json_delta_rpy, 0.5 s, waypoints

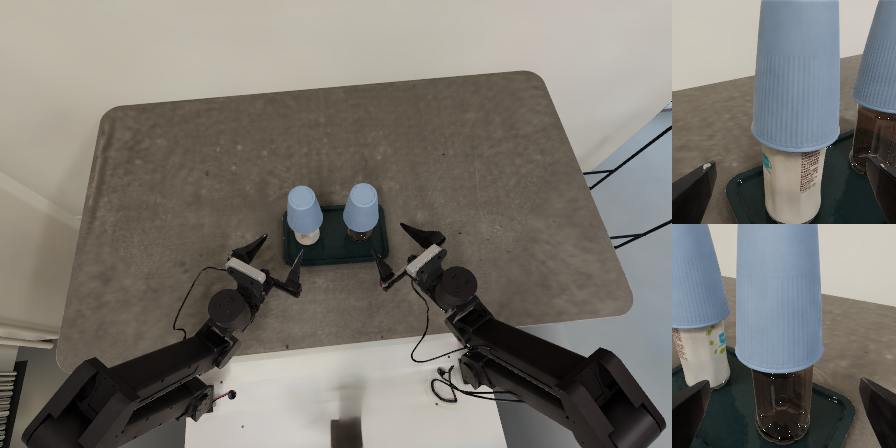R 283 -142 134, 83 54 -14, 55 -84 -1, 87. L 286 93 134, 84 -53 -14, -54 -84 0, 87. Camera 28 -10 867, 38 -2 -92, -10 -100 -1

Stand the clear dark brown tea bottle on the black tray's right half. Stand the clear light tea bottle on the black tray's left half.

{"done": true}
